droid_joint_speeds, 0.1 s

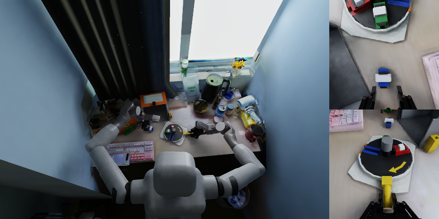R joints 32 53 -52 -77 29 -3 58, 429 -161 20, 13 80 -58, 99 -15 0, 16. L joints -80 36 96 -71 -16 14 -71, 487 151 56, -7 -27 -96, -96 26 -1, 40. Camera -105 27 1335, 50 -1 -87, -5 -100 -2

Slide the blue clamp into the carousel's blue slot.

[0.00, 0.00, 0.00, 0.00, 0.00, 0.00, 0.00, 1.00, 0.02, 0.02, -0.01, 0.00, -0.05, 0.04, 0.01, 0.42]
